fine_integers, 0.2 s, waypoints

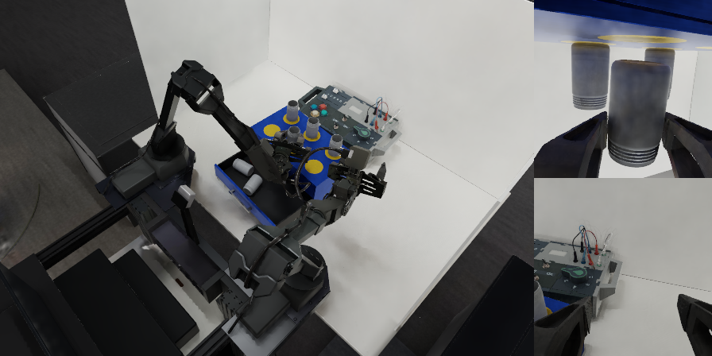R 308 -247 293, 96 19 -20, 21 -97 11, 66. L 304 21 205, 87 41 -26, -43 90 0, 38. Camera -356 -521 1102, 43 43 -80, 71 -71 0
30778,-24690,29325,-23628,-3594,-19540,6635,30414,2104,20481,-4024,17956,3088,3839

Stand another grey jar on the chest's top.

30773,-24679,28944,-23669,-3576,-19415,6688,29990,2245,19681,-4039,17928,3033,0
